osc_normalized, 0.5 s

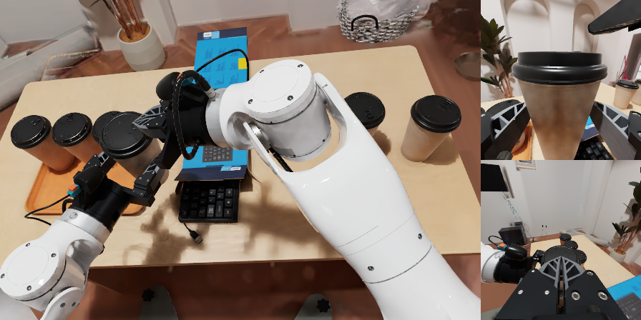R 440 17 308, 22 92 -33, 97 -23 0, 3. L 457 56 215, 95 -28 -14, -28 -96 -1, 75. Camera 138 -210 703, 51 15 -84, 7 -99 -13

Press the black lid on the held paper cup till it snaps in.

[0.036, 0.119, -0.019, -0.002, -0.002, -0.004, 0.95, 0.021, 0.037, -0.006, -0.004, -0.004, 0.221, -0.56]
